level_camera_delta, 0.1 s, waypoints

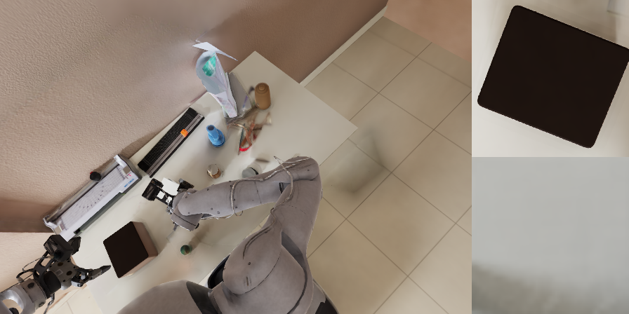R -354 831 140, -53 79 29, 48 0 88, 119. L -534 684 -50, 36 75 56, 84 0 -55, 120. Camera 903, -14 94 32, 99 15 0

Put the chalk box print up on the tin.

R500501499500500500460 L500500500500501500501
